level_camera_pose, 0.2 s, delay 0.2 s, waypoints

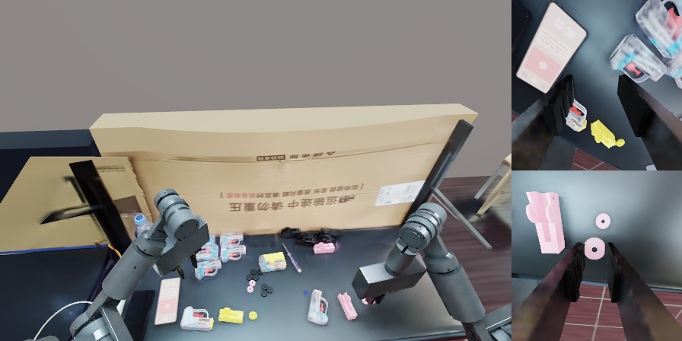R 351 736 340, 0 100 0, 98 0 21, 18. L -206 705 417, 0 100 0, 67 -1 74, 40. Base. Camera 806, 0 61 80, 100 -1 0
R588684335500600500598500521018 L448676354500600500567499574040 B500500500

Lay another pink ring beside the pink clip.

R588684335500600500598500521016 L449676354500600500567500574039 B500500501
